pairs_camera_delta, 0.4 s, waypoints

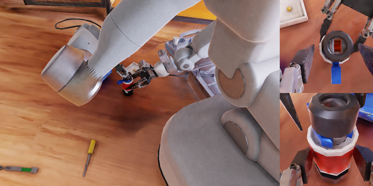R -60 -43 1112, -87 37 32, -8 -75 65, 52. L -61 -82 1065, 40 39 83, 55 62 -56, 61. Camera 867, 0 -66 -75

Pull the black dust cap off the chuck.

R: position x=+4 y=+4 z=+2 rotation rx=-0.2 ry=+0.3 rz=-0.3 grip=-41 | L: position x=+2 y=+0 z=+1 rotation rx=+0.1 ry=+0.0 rz=-0.2 grip=-1
